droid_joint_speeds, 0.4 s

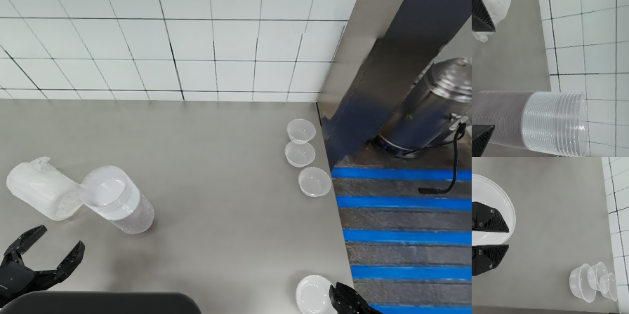R joints 73 -22 -38 -128 -38 6 42, 205 -356 79, 71 48 -52, 43 -88 -22, 17. L joints 67 12 32 -139 27 -3 -26, 269 333 170, 94 -24 -25, -25 -97 -2, 108. Camera 138 -100 793, 52 5 -85, 9 -100 0

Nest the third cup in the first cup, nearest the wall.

[-0.21, -0.15, -0.06, -0.18, -0.26, 0.45, -0.40, 0.83, 0.00, 0.00, 0.00, 0.00, 0.00, 0.00, 0.00, 0.00]
